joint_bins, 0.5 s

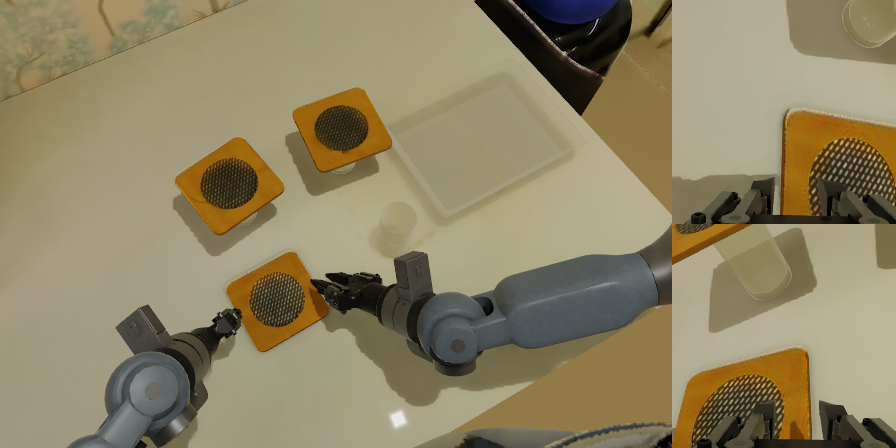R joints -14 43 -65 117 95 12 46, 423 -9 52, 65 41 -64, 15 -89 -42, 31. L joints 35 -26 25 -119 -121 16 -45, 417 159 54, 43 -33 -84, 15 -89 43, 31. Camera 131 82 971, 38 -15 -91, -38 -93 0

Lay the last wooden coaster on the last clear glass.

124 138 127 110 127 131 121 74 132 121 134 138 141 126 137 75
